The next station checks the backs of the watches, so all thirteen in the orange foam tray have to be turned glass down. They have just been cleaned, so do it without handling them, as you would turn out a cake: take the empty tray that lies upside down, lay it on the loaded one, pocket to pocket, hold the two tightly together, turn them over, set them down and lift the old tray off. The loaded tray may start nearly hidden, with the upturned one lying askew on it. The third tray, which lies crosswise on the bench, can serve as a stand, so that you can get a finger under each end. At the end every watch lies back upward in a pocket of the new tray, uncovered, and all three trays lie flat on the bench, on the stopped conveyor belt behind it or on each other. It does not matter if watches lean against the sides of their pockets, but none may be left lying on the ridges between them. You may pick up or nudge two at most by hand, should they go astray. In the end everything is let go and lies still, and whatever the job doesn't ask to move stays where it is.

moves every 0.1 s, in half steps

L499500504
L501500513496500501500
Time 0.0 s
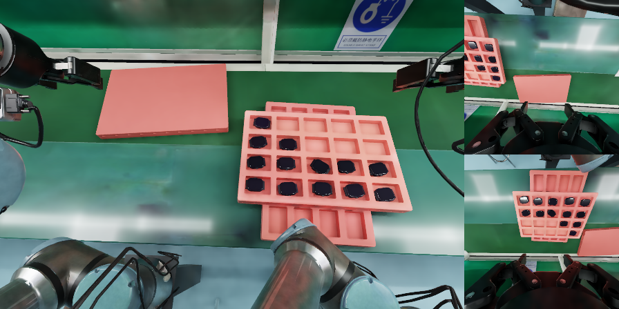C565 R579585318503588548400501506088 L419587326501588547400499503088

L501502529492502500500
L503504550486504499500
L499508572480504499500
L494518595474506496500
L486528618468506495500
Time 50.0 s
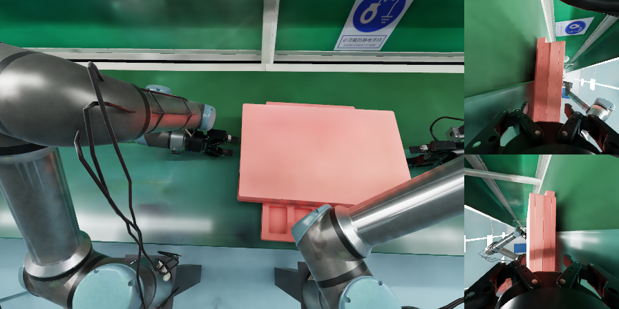C565 R631673323404525508525597498088 L498673333597522494522403503088

R524498495499500485460 L483484502451476482460
R521496497500500484460 L485480501447476479460
R521496497500500484490 L485480501444478476490
R515496495498500483460 L485480501442482474460
R511494496498500481460 L485480501441484472460
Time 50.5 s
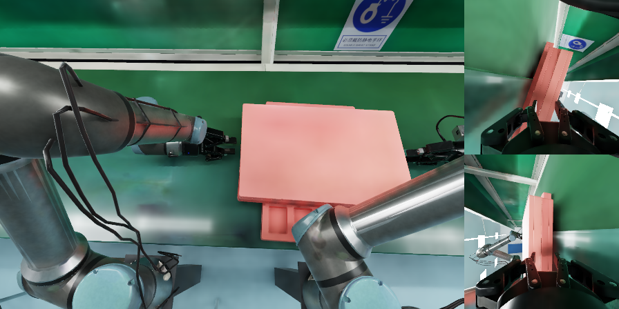C565 R634673322406533508533594497047 L495670333599511502510406531048

R505494495498500481460 L485478501446502475460
R503492495499500479460 L484478498451516480460
R501494496499500485462 L488484497466518486460
R501494496498500483476 L489492495473532494470
R499494496498500483489 L493496496480542497485
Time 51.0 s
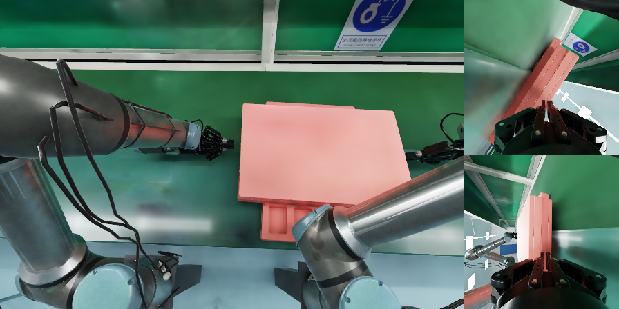C565 R634673322409541508541591497007 L494667333600501496503414551008

R499494496498500481493 L493500496484552500492
R499492496498500481500 L495502497485560503495
R499492496498500481500 L495502495497562505500
R499492496499500479500 L495504495506562510500
R499492496499500479500 L495506495517558516500
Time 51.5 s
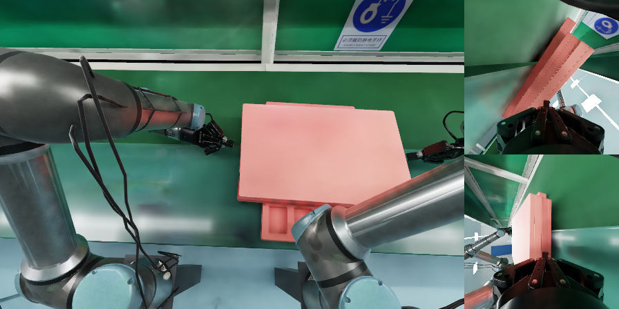C565 R634672321414551507550586496000 L493666332593501464520417551000

R499492496499500479500 L497508493524554522500
R499492496499500479500 L497508493528548529500
R499492496499500479500 L499506496531544534500
R499492496499500479500 L499506498534536539500
R499492496499500479500 L499506498537530542500
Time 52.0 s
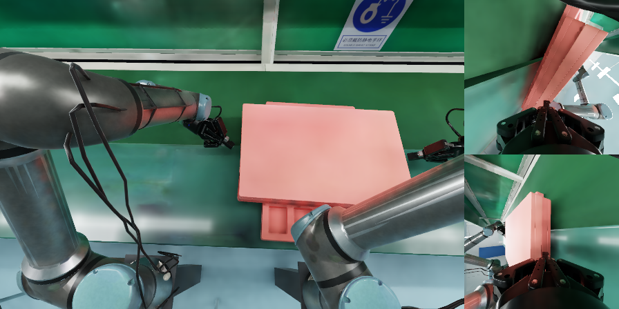C565 R634671321420560507559580495000 L493667331580520443544416531000

R499492496497500479500 L500506500541524545500
R499492496497500479500 L499506498543518545500
R499494496497500479500 L500504500545510544500
R499494496499500479500 L500504500545504544500
R501494496500498484500 L500504500535502533500
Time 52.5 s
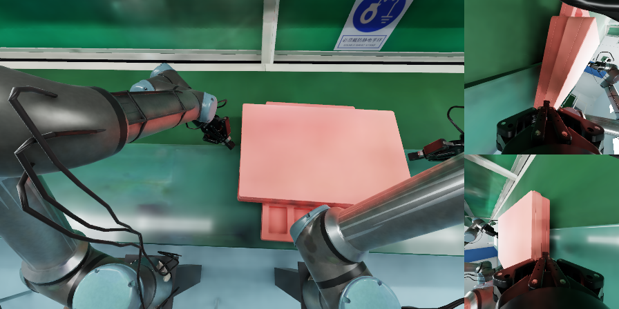C565 R634670320427568506568573494000 L493667330566550444564424508000

R501494496499498485500 L500502500536496531500
R501494496499500485500 L502502500538492530500
R499496498499500487500 L502502500532492522500
R499494498499500485500 L502502500536488521500
R499494498498500483500 L502502500538484521500
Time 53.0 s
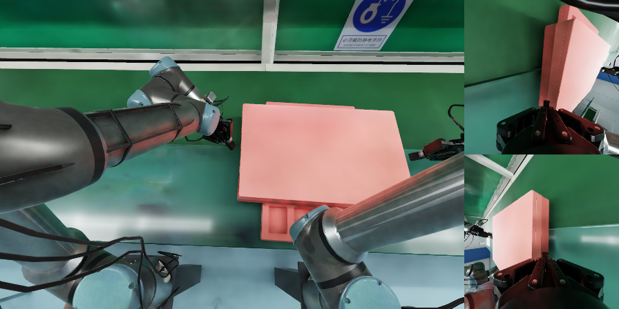C565 R634669320432573506573568494000 L493667330559568457574433497000

R499496498499500487500 L500502500531486516500
R499494496497500485500 L500500500536480515500
R499494496497500485500 L500500500538476513500
R501496496499500487500 L500500500531480509500
R500494498499500485500 L502500499534476506500
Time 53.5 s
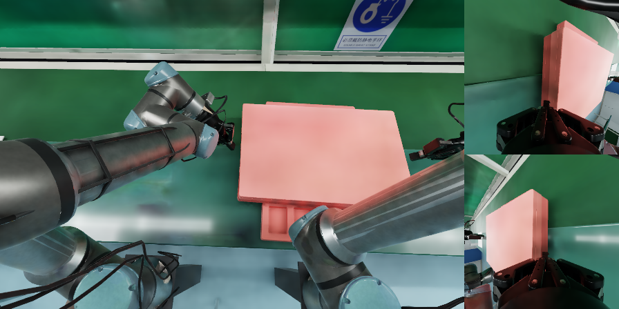C565 R634668319438578505578562493000 L493667330557579477580440493000

R500494498499500485500 L502498499536472504500
R500496498499500487500 L502500499530476503500
R499496498498500489500 L500498500522482501500
R499498498499500494500 L500500500515488499500
L500500500506494499500
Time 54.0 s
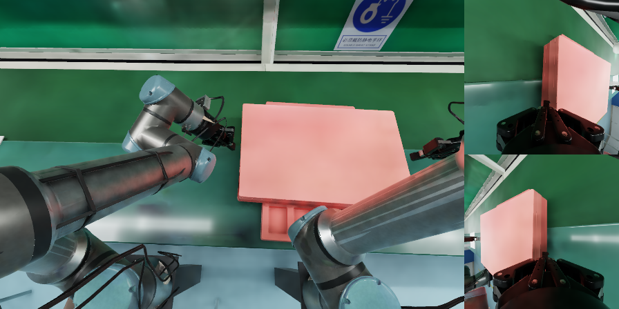C565 R634668319443582505581558493000 L494667330557582494581442493000

hold
hold
hold
hold
hold
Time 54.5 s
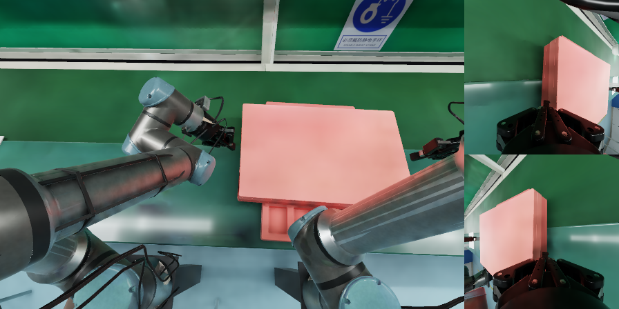C565 R634668319443582505582557493000 L494667330557582495581442493000

hold
R496502501499500496500 L502502500501500504500
R491504504500500492500 L506502501500500510500
R482506506499500485500 L512504503501500515500
R476508507498500483500 L516502504502500519500
R474506506499500485500 L519500505503500515500
R472506504498500489500 L522498503502500511500
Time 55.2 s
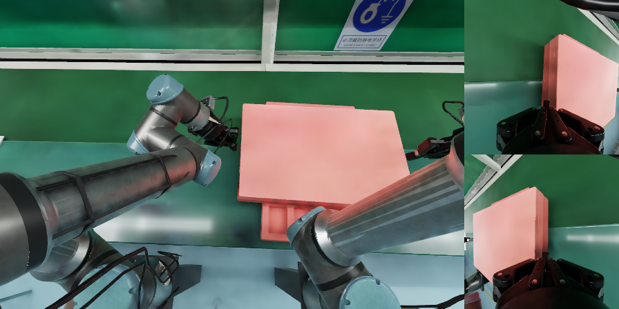C565 R632668320449586505585552493000 L495668331551586496585448493000

R474504504499500494500 L522496501
R475502502 L523496499
R479502501 L518496500
R485500501 L515496499
R489500495 L509496496
